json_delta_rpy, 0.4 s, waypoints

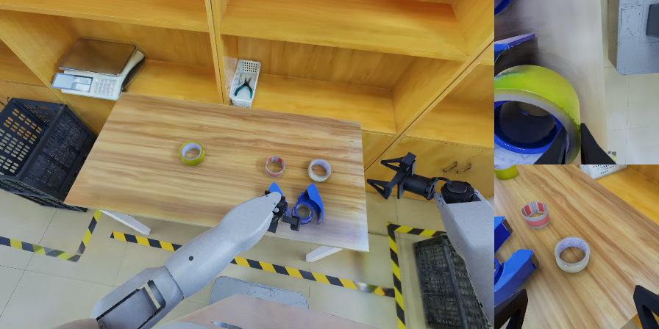R 574 -285 213, 45 74 -50, 86 -51 0, 90. L 376 43 65, 1 0 -100, -100 10 -1, 12. Base. Head 11 63. Camera 147 72 946, 45 9 -89, 20 -98 0

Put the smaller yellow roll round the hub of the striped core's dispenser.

{"right": {"position": {"x": 0.2, "y": 0.1, "z": -0.1}}, "left": {"position": {"x": 2.0, "y": -0.5, "z": -1.1}, "rotation": {"roll": 0.1, "pitch": 0.7, "yaw": 0.1}, "grip": 0.25}, "head": {"pan": 0.0, "tilt": 0.1}}
